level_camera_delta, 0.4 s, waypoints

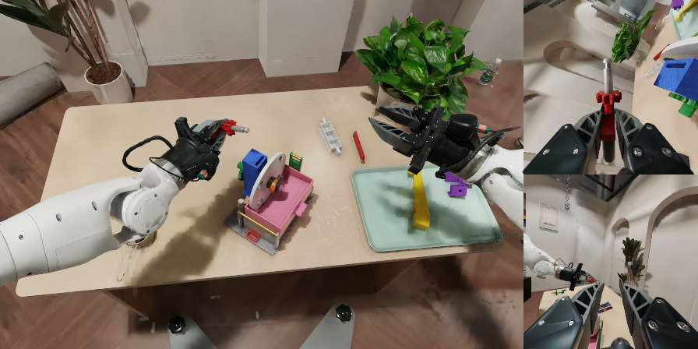R 217 473 420, -88 -10 46, 47 -8 88, 23. L -90 566 482, 54 14 83, 25 92 -32, 14. Camera 816, 0 85 53, 100 0 0

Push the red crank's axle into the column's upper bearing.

R500500500500500500501 L465537517504504522486
